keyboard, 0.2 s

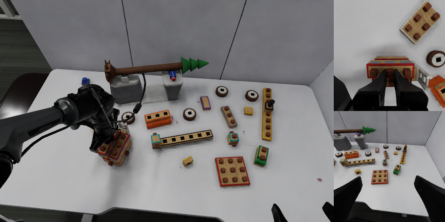R 274 458 75, -3 42 91, 100 2 2, 100. L -189 603 310, -11 99 4, 33 0 95, 13. Camera 697, 0 82 57, 100 0 0

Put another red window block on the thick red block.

L> d1 f1 w1 x13
